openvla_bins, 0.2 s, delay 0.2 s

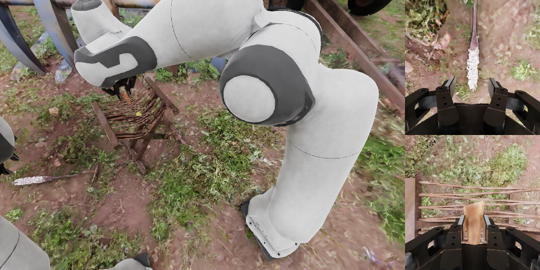R -324 -169 682, -16 43 89, 79 -49 37, 25. L -774 120 667, -21 56 80, 12 83 -55, 50. Camera 802, 0 -55 -83

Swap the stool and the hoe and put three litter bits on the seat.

128 132 133 127 128 129 0 128 128 128 128 128 128 150
